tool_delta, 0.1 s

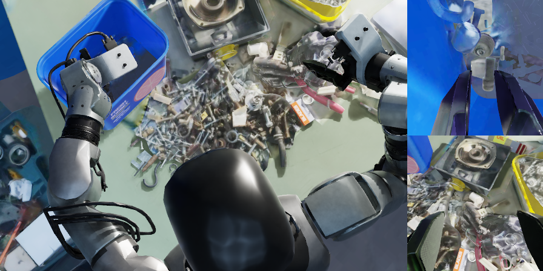R 202 813 318, -61 59 53, 68 5 73, 68. L -213 950 311, -6 94 33, 47 32 -82, 20. Camera 1016, 0 98 20, 100 0 0

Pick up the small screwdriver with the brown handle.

R490504496500496499460 L505489464500500500501
